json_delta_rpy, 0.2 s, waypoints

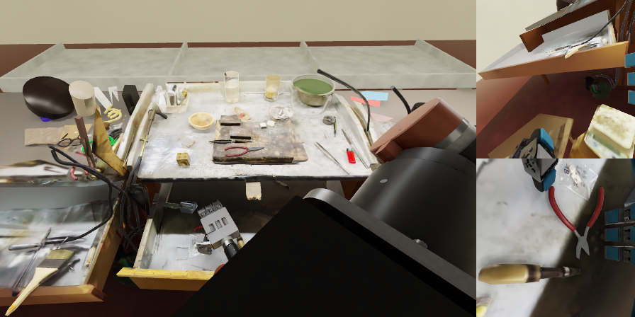R 491 -260 -241, -2 -3 -100, -63 77 -1, 104, tips -100 -43 147, -139 -167 143, -110 -184 140, -82 -202 138. L 445 435 -153, 88 27 -40, 27 -96 -7, 144, tips -104 36 147, -157 205 127, -127 221 126, -94 234 127. Base. Head -44 45. Camera 110 -45 611, 51 -50 -70, -70 -71 -1

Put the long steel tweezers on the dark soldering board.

{"right": {"position": {"x": -5.6, "y": 1.7, "z": 30.2}, "rotation": {"roll": -0.1, "pitch": -0.1, "yaw": 0.0}, "grip": 0.78, "thumb": {"thumb_x": -0.1, "thumb_y": 1.2, "thumb_z": 0.4}, "index": {"index_x": -2.9, "index_y": -3.9, "index_z": -1.0}, "middle": {"middle_x": -2.7, "middle_y": -4.0, "middle_z": -0.9}, "ring": {"ring_x": -2.6, "ring_y": -4.1, "ring_z": -0.9}}, "left": {"position": {"x": 0.0, "y": 0.0, "z": -0.7}, "grip": 1.00, "thumb": {"thumb_x": -0.2, "thumb_y": -0.3, "thumb_z": 0.0}, "ring": {"ring_x": -0.2, "ring_y": 0.3, "ring_z": -0.2}}, "base": {"forward": -0.1, "left": 0.1, "turn_left": 0.0}, "head": {"pan": 0.8, "tilt": -0.2}}
